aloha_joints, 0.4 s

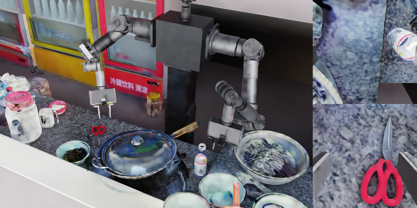R joints 112 -41 -111 -116 59 81 -12, 358 -333 132, 38 32 -86, 73 -69 6, 54. L joints -124 -76 113 -114 -36 135 -41, 459 417 257, 2 -2 -100, 1 -100 2, 80. Camera 1718 737 1381, -73 -39 -56, -47 88 0
[-2.162, -1.324, 1.977, -1.996, -0.632, 2.350, -0.719, 1.00, 1.956, -0.721, -1.937, -2.032, 1.038, 1.419, -0.202, 0.67]

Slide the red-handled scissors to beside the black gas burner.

[-2.162, -1.324, 1.977, -1.996, -0.632, 2.350, -0.719, 1.00, 1.850, -0.674, -1.904, -1.987, 1.057, 1.291, -0.252, 0.68]
